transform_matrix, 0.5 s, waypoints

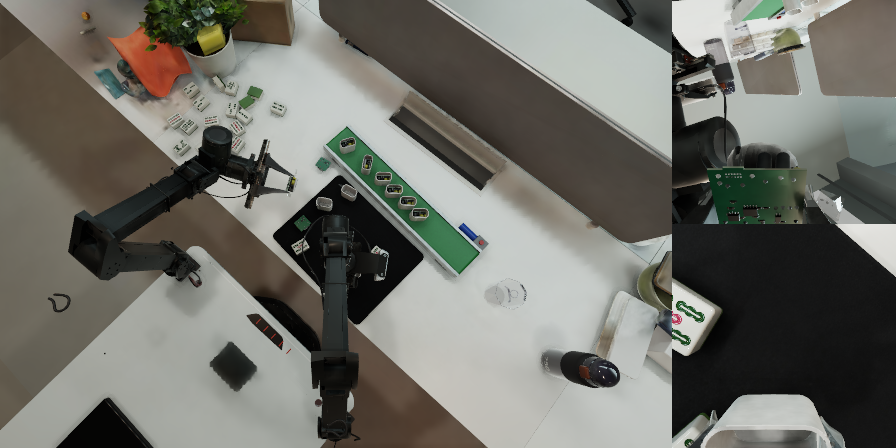R 329 -73 70, 13 -28 -95, -82 -57 5, 46. L 357 183 225, 47 -85 -22, 87 41 26, 38. Camera 208 -118 1071, 18 16 -97, 68 -74 0
right matrix: 0.557 -0.820 0.133 0.329 -0.772 -0.570 -0.281 -0.073 0.306 0.054 -0.951 0.070; gripper: 0.046
left matrix: 0.129 0.873 0.469 0.357 0.316 0.413 -0.854 0.183 -0.940 0.259 -0.223 0.225; gripper: 0.038

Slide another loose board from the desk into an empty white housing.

right matrix: 0.188 -0.976 0.106 0.305 -0.888 -0.215 -0.407 -0.092 0.420 -0.017 -0.907 0.045; gripper: 0.035
left matrix: -0.076 0.897 0.436 0.349 0.155 0.442 -0.883 0.174 -0.985 0.001 -0.173 0.234; gripper: 0.026
